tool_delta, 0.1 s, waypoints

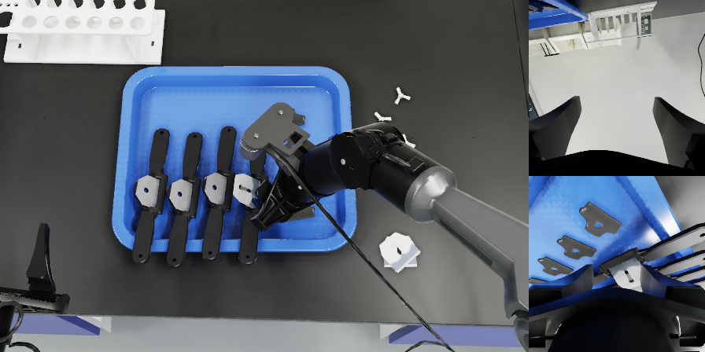R 17 790 280, -41 90 15, -65 -17 -75, 54. L -296 680 190, 10 3 99, -99 -12 10, 86. Camera 846, 0 94 35, 100 0 0

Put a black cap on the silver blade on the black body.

R498487494515500520505
